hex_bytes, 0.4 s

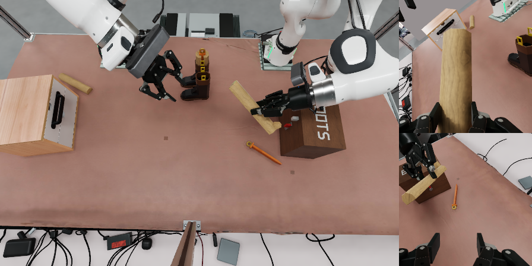R -66 466 295, 61 76 -24, -53 17 -83, 57. L 199 564 287, -81 58 4, 38 48 79, 46. Camera 936, 0 95 32, 100 0 0

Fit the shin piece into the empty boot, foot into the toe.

8A26A18D18B4832B845C08027C485D81F8297E8F18
